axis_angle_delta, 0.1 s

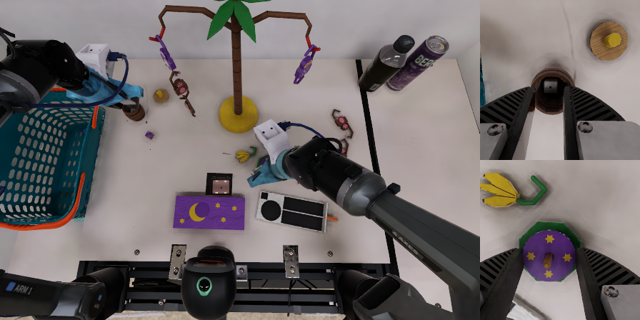R 283 -103 29, 22 13 -97, 50 -87 0, 49. L 444 286 65, 26 1 -97, 1 -100 0, 25. Camera 140 -27 583, 28 1 -96, 1 -100 -1

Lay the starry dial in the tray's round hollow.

right position: -0.1 0.0 0.6; gripper: 4.5
left position: 0.0 0.0 0.0; rotation: -0.30 -0.77 -0.57 0.1; gripper: 2.5
